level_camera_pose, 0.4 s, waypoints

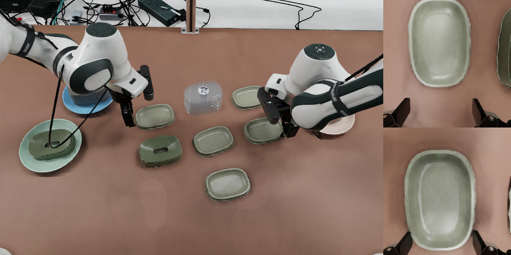R 315 794 479, 0 100 0, -25 0 97, 88. L -203 761 497, 2 100 -4, 22 -4 -97, 88. Camera 802, 1 86 51, 100 -1 0
R579698370500600500475500597088 L449690374502600496522496403088

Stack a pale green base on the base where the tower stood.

L451692375500600499524499403088
